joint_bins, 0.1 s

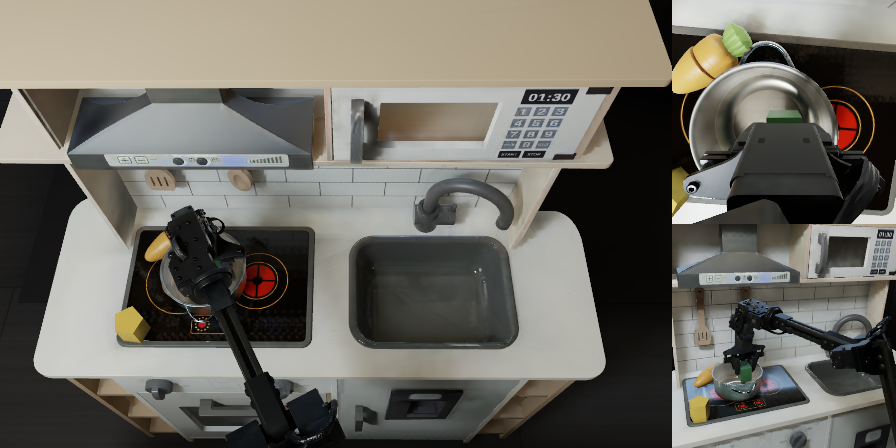R joints 24 23 -26 -6 83 24, 387 158 65, 20 0 -98, 1 -100 1, 26. Camera 0 1 842, 49 -2 -87, -6 -100 -1

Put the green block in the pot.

129 128 130 128 125 128 77
